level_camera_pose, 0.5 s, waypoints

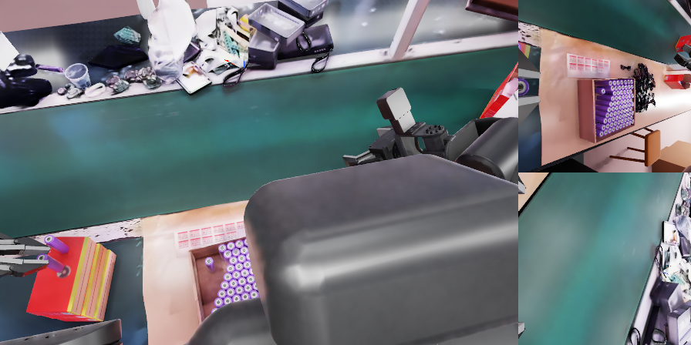R 227 700 464, -46 71 53, 76 1 65, 107. L -386 630 186, 78 60 14, 18 0 -98, 18. Camera 852, 0 87 49, 100 0 0
R557675366454571553576501565107 L404658296578560514518500402018

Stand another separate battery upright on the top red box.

L401661296578561514518500402011
